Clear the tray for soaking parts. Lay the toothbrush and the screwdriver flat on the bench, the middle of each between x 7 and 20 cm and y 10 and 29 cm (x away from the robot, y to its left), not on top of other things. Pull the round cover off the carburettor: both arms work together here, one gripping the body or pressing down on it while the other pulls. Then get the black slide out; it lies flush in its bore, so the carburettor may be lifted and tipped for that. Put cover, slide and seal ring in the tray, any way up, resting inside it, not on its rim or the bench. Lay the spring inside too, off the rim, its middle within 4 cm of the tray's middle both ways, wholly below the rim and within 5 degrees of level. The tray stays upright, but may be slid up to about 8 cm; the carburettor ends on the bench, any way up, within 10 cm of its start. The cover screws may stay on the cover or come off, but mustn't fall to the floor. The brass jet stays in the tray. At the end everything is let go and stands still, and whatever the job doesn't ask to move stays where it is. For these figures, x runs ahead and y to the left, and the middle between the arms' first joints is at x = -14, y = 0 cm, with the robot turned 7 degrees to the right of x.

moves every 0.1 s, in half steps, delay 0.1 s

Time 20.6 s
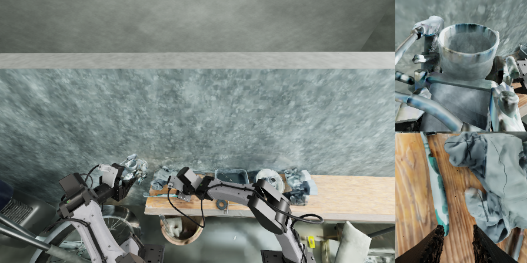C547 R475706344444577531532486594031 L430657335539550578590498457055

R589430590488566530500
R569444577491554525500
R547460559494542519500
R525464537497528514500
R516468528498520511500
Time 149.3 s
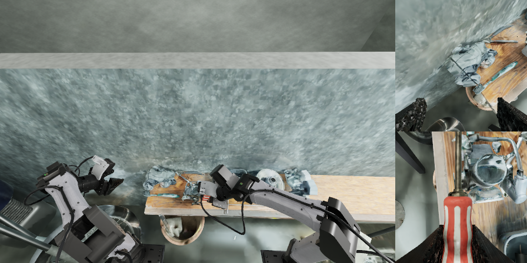C547 R505689326453587515513490599027 L414664338544567560580502440072

R348476528506496506490
R353480524504494505490
R358484518503494502490
R360488514502494501490
R370502513501494498490
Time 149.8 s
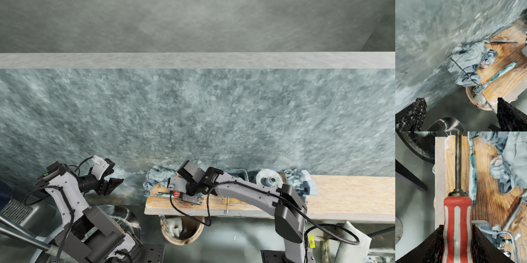C547 R470686329448585511505491599027 L414664338544567560580502440072

R378514511502494497490
R410558508501498494490
R434594506505502491490
R466618503502504488490
R471614511506506490490
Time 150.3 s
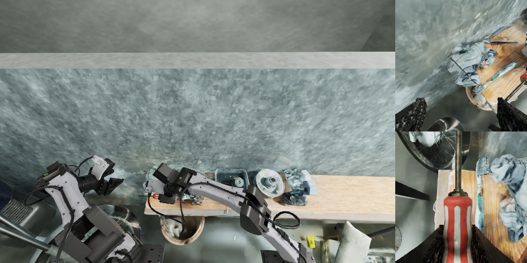C547 R456699327453588506501493600027 L414664338544567560580502440072

R472586521507506495490
R472560525509504501490
R472538525509504505490
R469520526509504508490
R466506527510502510490
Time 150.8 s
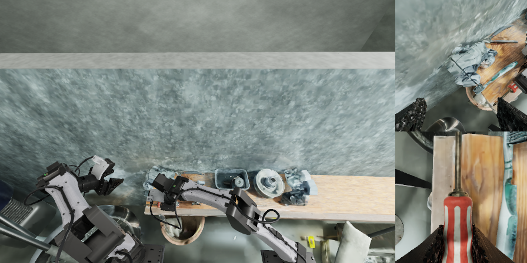C547 R457714326461592504501496600027 L414664338544567560580502440072

R466502527512502511490
R470500524510502510490
R473500524511502509490
R473500524511502509490
R474500522511502509490
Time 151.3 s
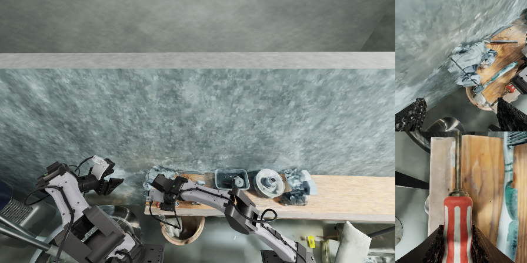C547 R456715327460592504501496600027 L414664338544567560580502440072

R475498523511502509490
R475498523511502509490
R477498519509502508490
R483496513506502506490
R489496507
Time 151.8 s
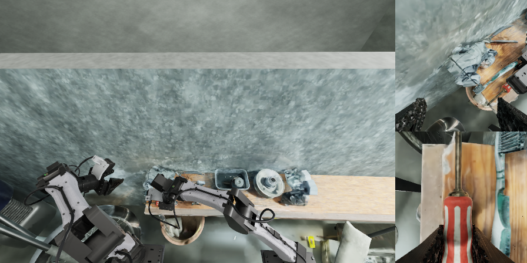C547 R453715329458590508502492600027 L414664338544567560580502440072

R495496501
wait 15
R503504499
R504508500
R503508499500500500514
R503508499500500500512
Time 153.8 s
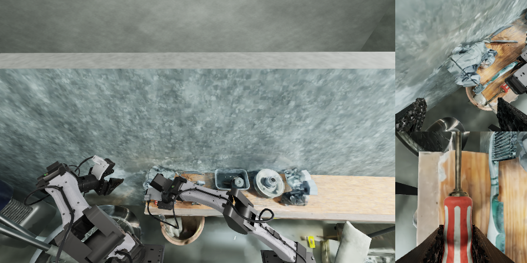C547 R452715329457590509503491600028 L414664338544567560580502440072

R502506501500500500511
R502504501
R502504501
R502504501
R507470500502500504500
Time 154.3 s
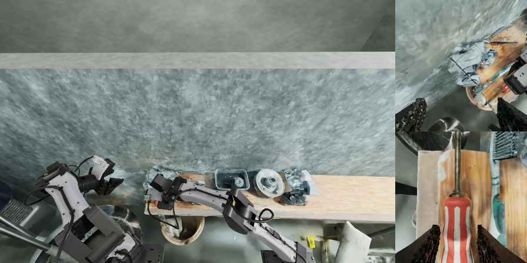C547 R453716329457590509503491600039 L414664338544567560580502440072

R513434498504500509500
R525400496505500512500
R531364495506500517500
R544342495506500522500
R557340489505498524500
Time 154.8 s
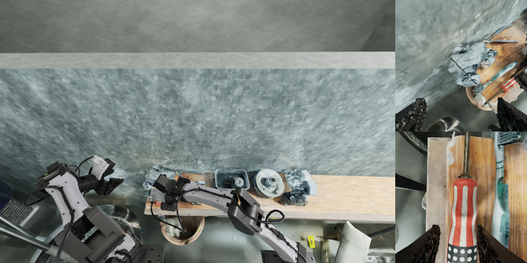C547 R459708326457590509503491600039 L414664338544567560580502440072

R571350485503496523500
R575362485501496522500
R569380489501496519500
R561392486499494518500
R545414486499492513500
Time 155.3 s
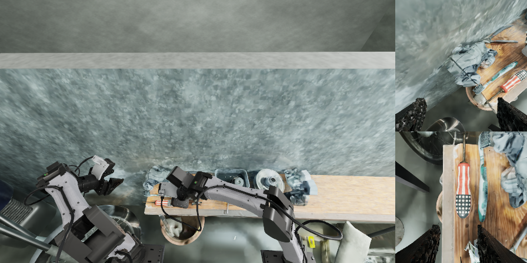C547 R473687324449586511505490599039 L414664338544567560580502440072

R538432485498492511500
R528454488499492506500
R523468488498492503500
R517472491498492503500
R517472491498494503500
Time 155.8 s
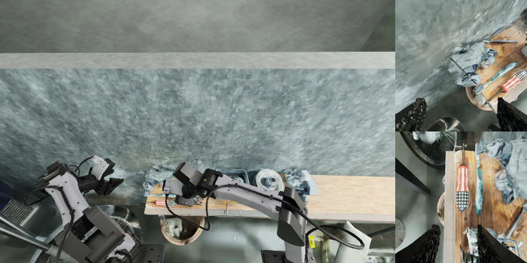C547 R476682323446584511505490599039 L414664338544567560580502440072

R516470493498494503500
R516470493498494503500
R515470495
R510478494
R506490494
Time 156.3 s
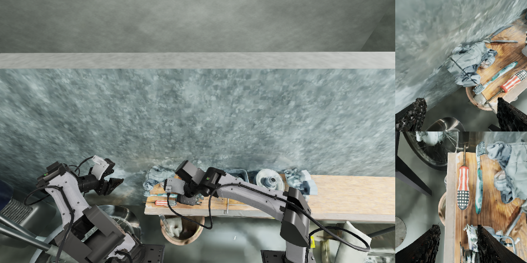C547 R477678323444583509503491600039 L414664338544567560580502440072

R502502497
R498504499
R497504501
R496502502
R496502502
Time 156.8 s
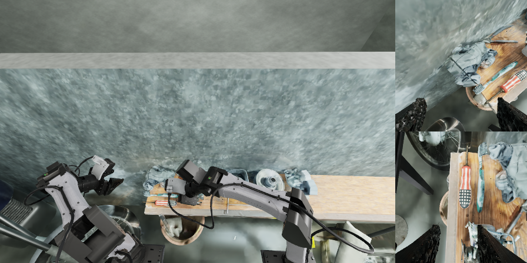C547 R478677322445583508502491600039 L414664338544567560580502440072

R496502502
R496502502
R496502502
R496502502
R496502502
R496502502
R496502502
R496502502
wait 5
R497504501
R499504502
R499504502
hold
hold
hold
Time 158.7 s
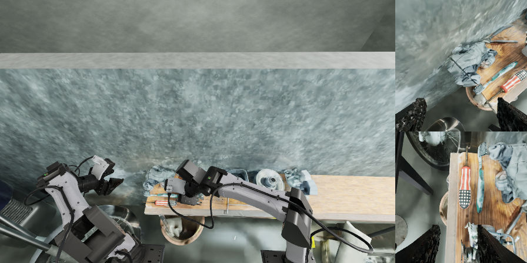C547 R478678322445583508502491600039 L414664338544567560580502440072

hold
hold
hold
hold
hold
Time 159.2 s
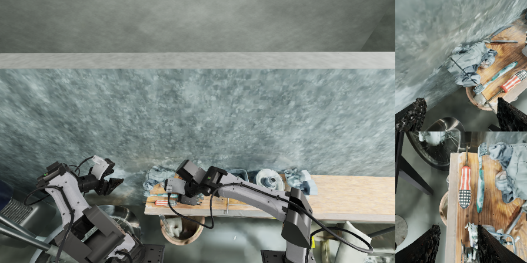C547 R478678322445583508502491600039 L414664338544567560580502440072

done
